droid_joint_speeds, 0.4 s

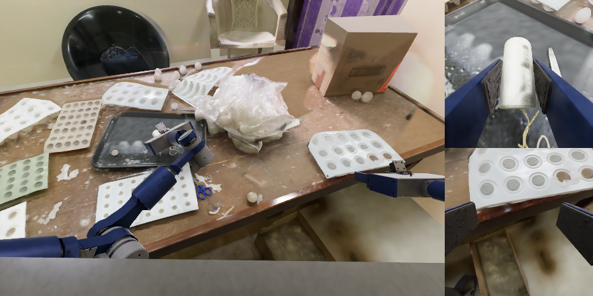R joints -106 -12 94 -139 48 51 70, 476 -459 108, 66 2 -75, 2 -100 0, 86. L joints -115 -122 114 -56 65 80 -79, 677 246 56, 59 49 -64, 65 -76 1, 32. Torso joints 205. Base. Camera 116 0 657, 65 1 -76, 1 -100 0

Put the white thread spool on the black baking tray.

[0.00, 0.00, 0.00, 0.00, 0.00, 0.00, 0.00, 0.00, 0.02, 0.05, 0.00, 0.21, 0.00, -0.13, -0.19, 0.44, 0.000, 0.000, 0.000, 0.000]
